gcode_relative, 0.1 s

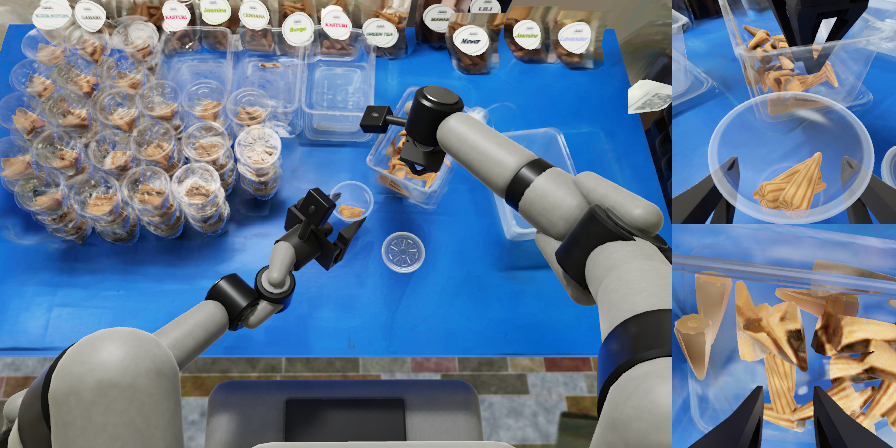R 524 -132 36, 2 0 -100, 93 -36 2, 26. L 432 -6 49, 67 -71 -23, -72 -69 0, 55. Camera 42 36 869, 41 -2 -91, -2 -100 2

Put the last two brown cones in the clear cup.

T1 G91 G1 X-1.7 Y0.1 Z-6.8 A0.5 B1.7 C1.9 S26.5
T2 G91 G1 X0.0 Y0.0 Z0.0 A0.0 B0.0 C0.0 S50.3
